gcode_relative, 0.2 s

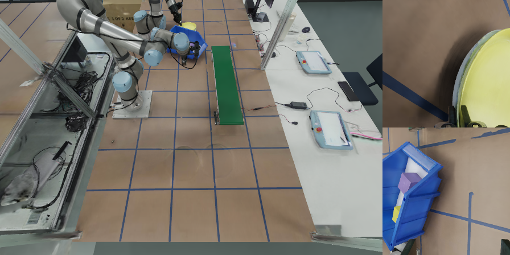R 377 -141 240, 0 67 -75, -1 -75 -67, 87. L 315 582 44, 44 -50 -75, 49 -56 66, 8. Camera 433 -1118 967, -1 50 -87, 100 0 -2

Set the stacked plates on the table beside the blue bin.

T1 G91 G1 X0.0 Y0.0 Z0.0 A0.0 B0.0 C0.0 S87.5
T2 G91 G1 X0.1 Y0.3 Z-4.5 A0.5 B0.4 C0.0 S2.3
